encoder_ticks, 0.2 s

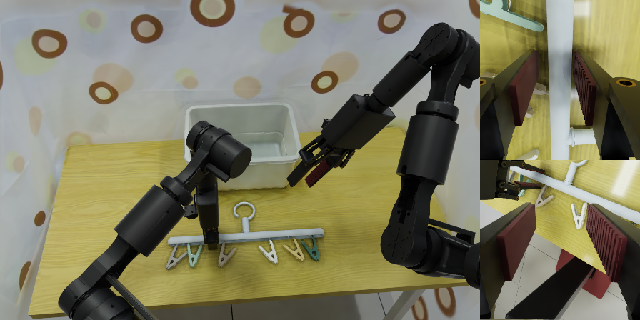R joints -35 102 140 -92 2 134 -16, 508 -127 226, -3 50 -86, 26 -83 -49, 43. L joints 15 115 -92 -41 -3 106 -135, 508 70 21, 1 -1 -100, 100 -4 1, 30. Camera -5 58 914, 64 -7 -76, -11 -99 0
1652,3212,3640,1004,2072,3576,1861,43,2214,3353,997,1576,2011,3251,508,30

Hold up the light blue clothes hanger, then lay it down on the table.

1649,3215,3640,1001,2071,3578,1863,45,2216,3344,1020,1579,1991,3248,501,0
